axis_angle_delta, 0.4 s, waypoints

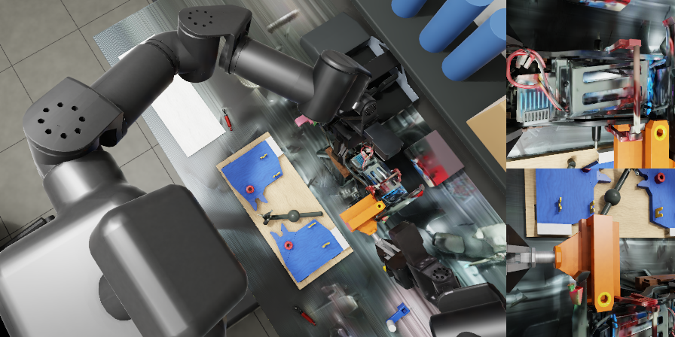R 405 -220 159, 2 41 -91, 100 0 2, 10. L 490 10 139, 0 -41 -91, -100 -1 0, 76. Camera 157 -29 1026, 10 16 -98, 84 -55 0

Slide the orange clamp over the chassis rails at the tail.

right position: 3.3 0.1 0.1; rotation: 0.00 -0.96 0.28 0.1; gripper: 0.0
left position: 0.0 0.0 0.0; gripper: 3.5
